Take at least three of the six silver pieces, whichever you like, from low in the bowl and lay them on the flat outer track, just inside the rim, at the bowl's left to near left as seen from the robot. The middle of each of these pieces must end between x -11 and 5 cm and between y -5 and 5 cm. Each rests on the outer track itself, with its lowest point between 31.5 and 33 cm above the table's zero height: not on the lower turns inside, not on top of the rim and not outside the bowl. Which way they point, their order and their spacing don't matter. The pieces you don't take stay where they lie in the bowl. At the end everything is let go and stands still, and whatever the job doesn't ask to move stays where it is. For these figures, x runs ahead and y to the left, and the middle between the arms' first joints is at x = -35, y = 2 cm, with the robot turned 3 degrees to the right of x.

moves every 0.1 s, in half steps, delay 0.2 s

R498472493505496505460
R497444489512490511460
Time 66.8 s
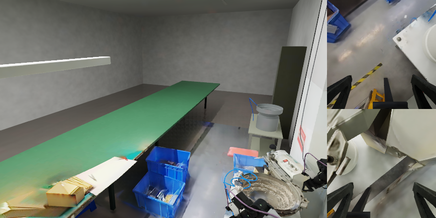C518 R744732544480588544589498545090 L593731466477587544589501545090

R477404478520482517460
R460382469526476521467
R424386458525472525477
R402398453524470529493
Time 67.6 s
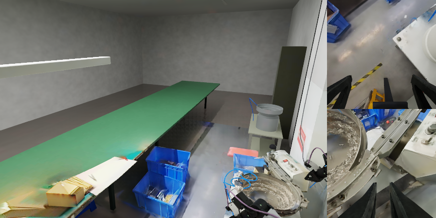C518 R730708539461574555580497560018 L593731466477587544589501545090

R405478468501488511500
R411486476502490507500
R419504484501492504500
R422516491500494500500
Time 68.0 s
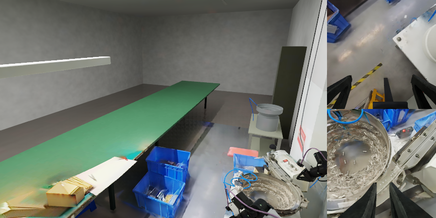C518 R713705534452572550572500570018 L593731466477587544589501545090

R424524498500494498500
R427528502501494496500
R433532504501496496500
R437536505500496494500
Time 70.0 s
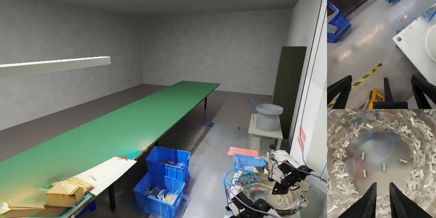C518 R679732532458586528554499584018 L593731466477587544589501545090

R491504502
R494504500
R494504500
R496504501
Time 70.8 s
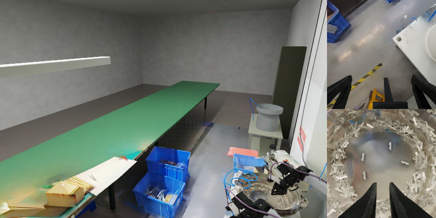C518 R678734532458586528553499585018 L593731466477587544589501545090

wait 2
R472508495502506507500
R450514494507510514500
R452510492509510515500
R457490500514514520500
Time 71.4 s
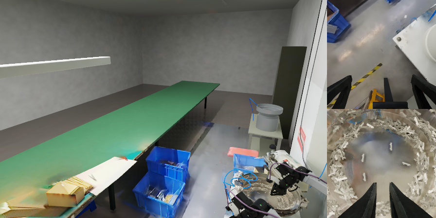C518 R675738531458587527553500585018 L593731466477587544589501545090

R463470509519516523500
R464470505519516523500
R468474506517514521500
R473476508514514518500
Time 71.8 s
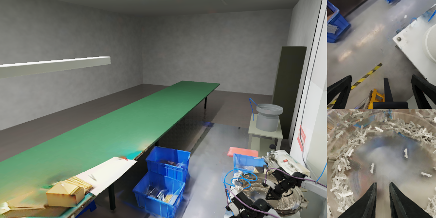C518 R668741530454583531556500583018 L593731466477587544589501545090

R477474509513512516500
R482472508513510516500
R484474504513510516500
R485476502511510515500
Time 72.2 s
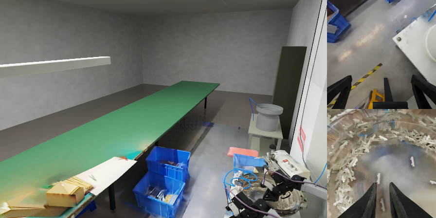C518 R663742530452580536559499581018 L593731466477587544589501545090

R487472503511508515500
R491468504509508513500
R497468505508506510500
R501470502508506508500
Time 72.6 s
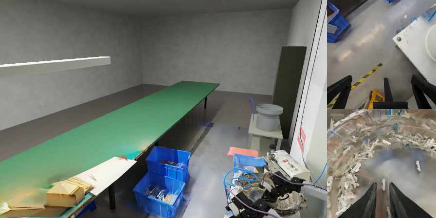C518 R661743529450578539561499579018 L593731466477587544589501545090

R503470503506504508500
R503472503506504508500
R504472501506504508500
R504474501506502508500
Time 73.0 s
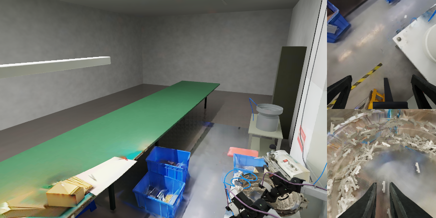C518 R661742530450577540562499579018 L593731466477587544589501545090

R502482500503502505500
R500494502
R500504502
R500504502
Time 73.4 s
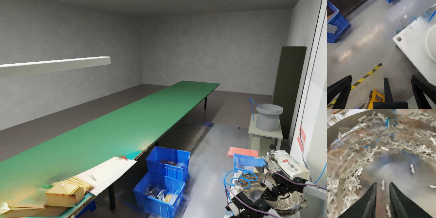C518 R661738529448574542562499578018 L593731466477587544589501545090

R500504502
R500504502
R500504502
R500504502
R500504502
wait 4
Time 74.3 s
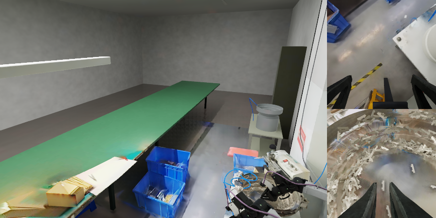C518 R661739530448575542563499578018 L593731466477587544589501545090

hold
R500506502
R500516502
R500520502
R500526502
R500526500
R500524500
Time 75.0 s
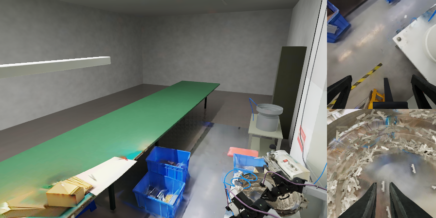C518 R661740530449575542563499578018 L593731466477587544589501545090

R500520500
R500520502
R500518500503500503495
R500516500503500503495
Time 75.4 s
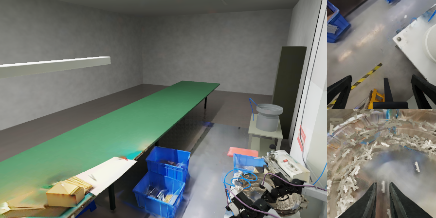C518 R661743530449576541563499578018 L593731466477587544589501545090

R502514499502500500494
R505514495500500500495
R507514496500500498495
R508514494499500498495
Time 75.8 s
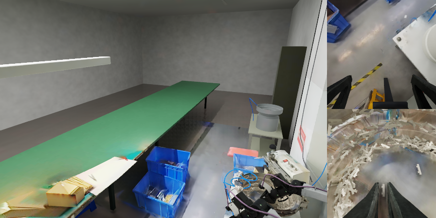C518 R660744530448574542562499578010 L593731466477587544589501545090

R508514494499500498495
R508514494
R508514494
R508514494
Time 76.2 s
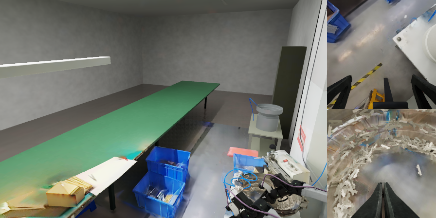C518 R660744531447573543562499578003 L593731466477587544589501545090

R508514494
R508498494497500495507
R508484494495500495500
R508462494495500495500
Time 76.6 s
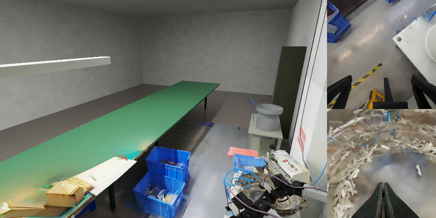C518 R660744531446572543562499578003 L593731466477587544589501545090

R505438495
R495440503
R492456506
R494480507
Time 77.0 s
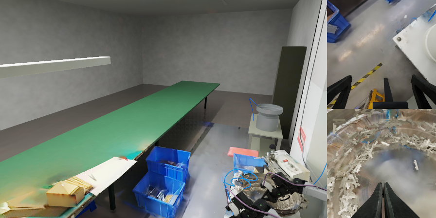C518 R661739529449575541563500578003 L593731466477587544589501545090

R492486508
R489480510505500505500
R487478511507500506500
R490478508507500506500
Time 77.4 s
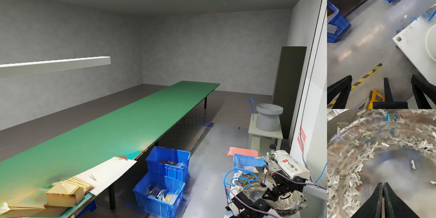C518 R662739529450577540563500578003 L593731466477587544589501545090

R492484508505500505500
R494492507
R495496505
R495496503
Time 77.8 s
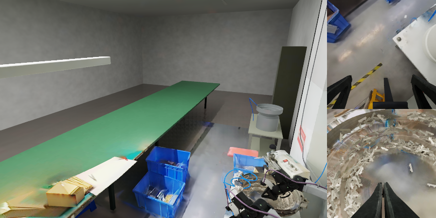C518 R661737529449575542563499578003 L593731466477587544589501545090

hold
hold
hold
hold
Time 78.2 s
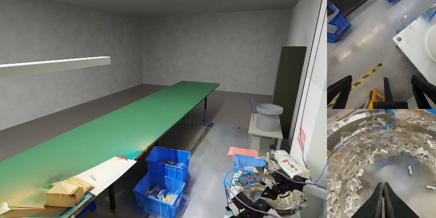C518 R661736530448574542563499578003 L593731466477587544589501545090

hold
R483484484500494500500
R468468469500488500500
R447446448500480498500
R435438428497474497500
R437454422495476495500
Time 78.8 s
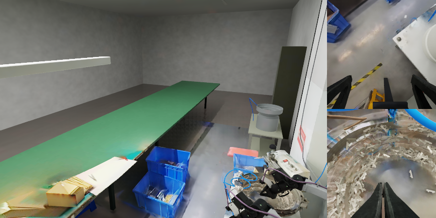C518 R656730528445572542559499581003 L593731466477587544589501545090

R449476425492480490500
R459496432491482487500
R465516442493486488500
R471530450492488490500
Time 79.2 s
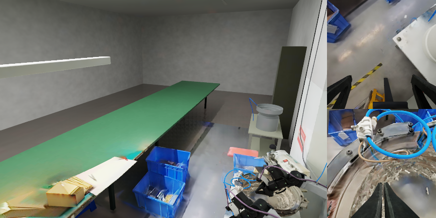C518 R643720517438571534547499588003 L593731466477587544589501545090

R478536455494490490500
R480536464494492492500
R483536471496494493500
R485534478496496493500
